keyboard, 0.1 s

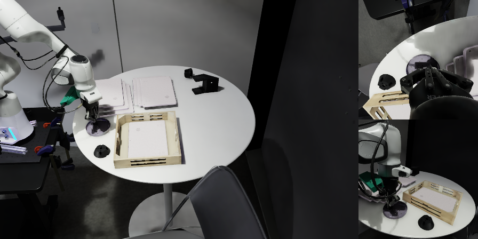R -406 985 1136, 1 100 -1, 12 1 99, 2. Camera 1006, 0 65 76, 100 0 0

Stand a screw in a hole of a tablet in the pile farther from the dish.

> d8 r2 w5 e4 x1
